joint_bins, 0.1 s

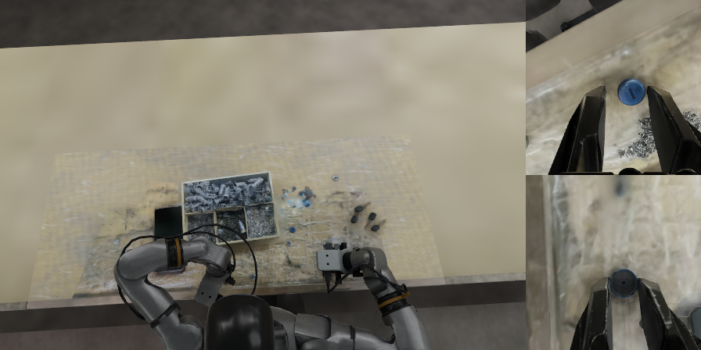R joints 43 -87 -35 -28 34 7 70, 152 -203 13, 3 49 -87, 100 -7 -1, 17. L joints -109 58 -100 -32 -10 -37 -74, 136 81 13, -20 7 -98, 44 90 -2, 25. Camera 76 -38 951, 35 -1 -94, -7 -100 -1

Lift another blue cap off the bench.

128 128 126 128 128 129 129 28 127 128 128 128 126 127 127 79
